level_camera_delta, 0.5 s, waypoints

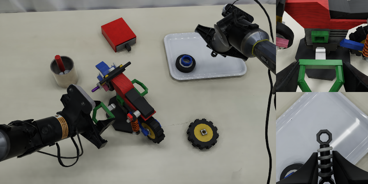R 270 630 497, 20 88 43, 82 9 -56, 18. L -69 635 275, 62 60 51, 64 0 -77, 57. Camera 737, 3 88 47, 100 -4 0

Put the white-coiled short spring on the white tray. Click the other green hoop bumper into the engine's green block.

R515558504490503497482 L500500501500500500460
